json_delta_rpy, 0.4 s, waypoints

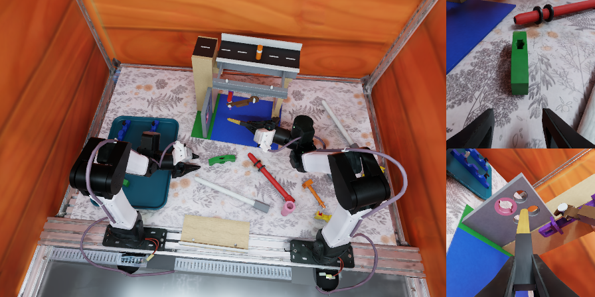R 381 -44 153, 39 91 -12, 57 -14 81, 14. L 276 135 38, 24 -89 -39, -97 -26 0, 41. Camera -135 19 940, 47 2 -88, 8 -100 2

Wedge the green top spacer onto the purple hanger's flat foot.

{"right": {"position": {"x": 0.0, "y": -0.1, "z": 5.4}, "rotation": {"roll": 0.4, "pitch": -0.7, "yaw": 0.5}, "grip": 0.00}, "left": {"position": {"x": 0.6, "y": -1.3, "z": -2.1}, "rotation": {"roll": 0.4, "pitch": -0.2, "yaw": 0.4}, "grip": 0.46}}
